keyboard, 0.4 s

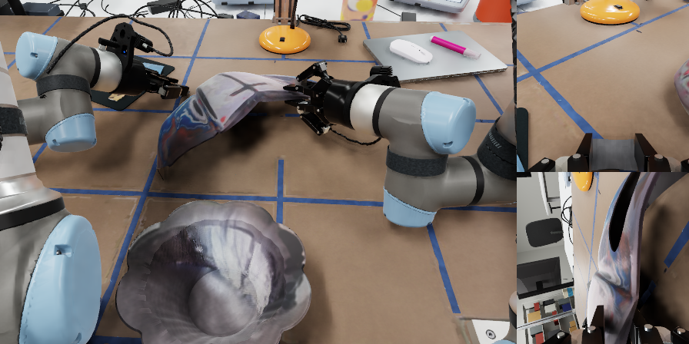R 61 394 572, -61 34 71, 13 93 -34, 22. L -190 464 706, 59 57 58, 70 0 -71, 38. Camera 481, -1 73 68, 100 1 0

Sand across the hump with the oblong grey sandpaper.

R> x22 L> d7 r34 s14 k1 e1 l2 x38
